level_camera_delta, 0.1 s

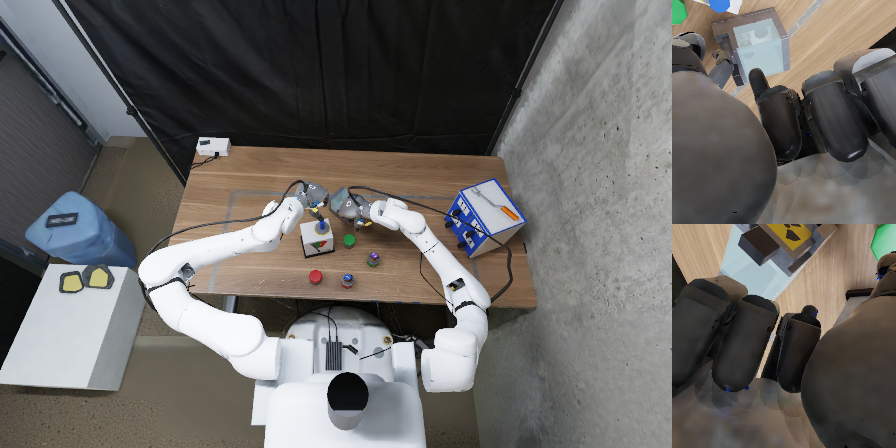R 73 1169 639, 21 96 18, 65 0 -76, 61, tips -66 -130 229, -61 -203 229, -27 -140 130, -8 -146 122, 9 -152 116. L -39 1063 618, 0 100 -1, 11 1 99, 42, tips -63 146 219, -63 198 219, -28 152 127, -8 157 118, 9 162 111. Camera 1314, 1 88 47, 100 -1 0

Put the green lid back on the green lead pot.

R500521478501505498503t500499500i500500500 L500500500500500500502t500500500i500499500
